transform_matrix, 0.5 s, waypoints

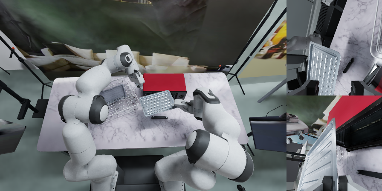R 379 -267 243, 37 80 -48, 10 -55 -83, 8. L 498 -38 304, -61 -36 -71, 63 33 -70, 41. Camera -113 -40 1241, 50 -2 -87, -4 -100 0
right matrix: 0.926 0.097 0.366 0.379 -0.257 -0.548 0.796 -0.267 0.278 -0.831 -0.482 0.243; gripper: 0.008
left matrix: -0.491 0.626 -0.606 0.498 0.871 0.333 -0.361 -0.038 -0.024 -0.705 -0.709 0.304; gripper: 0.041

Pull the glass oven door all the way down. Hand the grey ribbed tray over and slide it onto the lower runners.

right matrix: 0.787 -0.041 0.615 0.352 -0.525 -0.568 0.634 -0.291 0.324 -0.822 -0.469 0.124; gripper: 0.000
left matrix: -0.418 0.871 -0.257 0.531 0.908 0.396 -0.138 0.077 -0.018 -0.291 -0.957 0.273; gripper: 0.040
